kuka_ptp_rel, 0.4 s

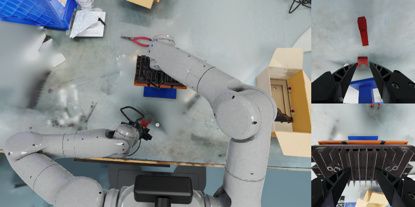R joints 36 -92 -51 -72 19 -31 48, 527 12 217, 26 -1 -97, 3 100 0, 54. L joints 30 -30 4 -138 66 -24 -67, 300 97 47, 39 -17 -90, 39 92 0, 44. Camera 99 18 1038, 31 2 -95, 5 -100 0

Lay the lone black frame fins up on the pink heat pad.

R: PTP_REL {A1 -1.33, A2 0.39, A3 0.80, A4 0.17, A5 -1.04, A6 0.74, A7 0.34}
R: GRIP(13.5)
L: PTP_REL {A1 0.05, A2 0.12, A3 0.00, A4 -0.09, A5 0.11, A6 0.00, A7 0.06}
